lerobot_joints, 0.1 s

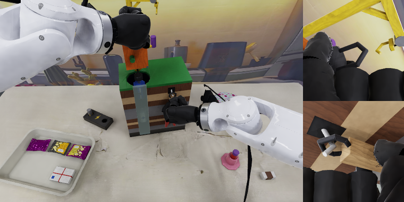R joints -51 -38 27 -102 -146 -11 -24, 510 -70 190, 90 10 -42, 11 -99 1, 14, tips -25 -131 204, -15 -145 199, -30 -119 117, -5 -123 123, 0 -119 94. L joints 5 -43 -15 -111 100 -38 -7, 562 41 444, 88 12 -46, 14 -99 0, 25, tips -4 122 219, 1 151 206, -11 112 130, -3 124 111, 16 121 105. Camera 71 -10 673, 69 2 -72, -2 -100 -4
{"right_j1.pos": -50.6, "right_j2.pos": -38.5, "right_j3.pos": 27.5, "right_j4.pos": -101.9, "right_j5.pos": -146.2, "right_j6.pos": -10.7, "right_j7.pos": -23.9, "right_grip.pos": 15, "right_thumb_x.pos": -25.3, "right_thumb_y.pos": -131.1, "right_thumb_z.pos": 204.3, "right_index_x.pos": -15.2, "right_index_y.pos": -144.6, "right_index_z.pos": 198.6, "right_middle_x.pos": -29.5, "right_middle_y.pos": -118.9, "right_middle_z.pos": 116.6, "right_ring_x.pos": -5.0, "right_ring_y.pos": -123.0, "right_ring_z.pos": 122.7, "right_little_x.pos": 0.3, "right_little_y.pos": -118.7, "right_little_z.pos": 94.2, "left_j1.pos": 4.5, "left_j2.pos": -42.5, "left_j3.pos": -14.7, "left_j4.pos": -110.7, "left_j5.pos": 100.3, "left_j6.pos": -37.5, "left_j7.pos": -7.0, "left_grip.pos": 27, "left_thumb_x.pos": -4.0, "left_thumb_y.pos": 121.9, "left_thumb_z.pos": 219.2, "left_index_x.pos": 0.7, "left_index_y.pos": 150.6, "left_index_z.pos": 206.5, "left_middle_x.pos": -10.9, "left_middle_y.pos": 112.5, "left_middle_z.pos": 130.2, "left_ring_x.pos": -3.2, "left_ring_y.pos": 123.6, "left_ring_z.pos": 110.8, "left_little_x.pos": 16.4, "left_little_y.pos": 121.2, "left_little_z.pos": 105.3}

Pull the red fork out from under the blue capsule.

{"right_j1.pos": -50.9, "right_j2.pos": -38.8, "right_j3.pos": 27.1, "right_j4.pos": -101.0, "right_j5.pos": -146.5, "right_j6.pos": -9.9, "right_j7.pos": -23.9, "right_grip.pos": 0, "right_thumb_x.pos": -25.4, "right_thumb_y.pos": -131.3, "right_thumb_z.pos": 204.2, "right_index_x.pos": -15.2, "right_index_y.pos": -144.7, "right_index_z.pos": 198.6, "right_middle_x.pos": -29.6, "right_middle_y.pos": -119.0, "right_middle_z.pos": 116.6, "right_ring_x.pos": -5.0, "right_ring_y.pos": -123.0, "right_ring_z.pos": 122.7, "right_little_x.pos": 0.2, "right_little_y.pos": -118.8, "right_little_z.pos": 94.0, "left_j1.pos": 4.5, "left_j2.pos": -42.5, "left_j3.pos": -14.7, "left_j4.pos": -110.7, "left_j5.pos": 100.3, "left_j6.pos": -37.5, "left_j7.pos": -7.0, "left_grip.pos": 0, "left_thumb_x.pos": -4.2, "left_thumb_y.pos": 122.4, "left_thumb_z.pos": 219.1, "left_index_x.pos": 0.5, "left_index_y.pos": 151.0, "left_index_z.pos": 206.7, "left_middle_x.pos": -11.0, "left_middle_y.pos": 112.5, "left_middle_z.pos": 130.2, "left_ring_x.pos": -3.2, "left_ring_y.pos": 123.6, "left_ring_z.pos": 110.8, "left_little_x.pos": 16.4, "left_little_y.pos": 121.2, "left_little_z.pos": 105.2}
